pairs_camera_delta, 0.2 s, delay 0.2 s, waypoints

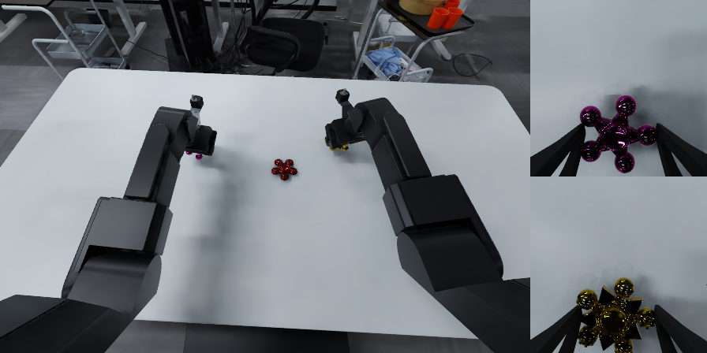R 217 -108 689, -12 19 97, 95 -26 16, 70. L -184 -83 667, 4 19 98, 98 16 -7, 68. Base. Camera 576, 1 -50 -86

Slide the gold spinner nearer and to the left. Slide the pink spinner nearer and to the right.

R: position x=-7 y=+24 z=-18 rotation rx=-0.4 ry=+0.1 rz=-0.1 grip=-5 | L: position x=+21 y=+16 z=-17 rotation rx=+0.2 ry=+2.1 rz=+4.4 grip=-6 | base forward=+0 left=+0 turn_left=+0.0
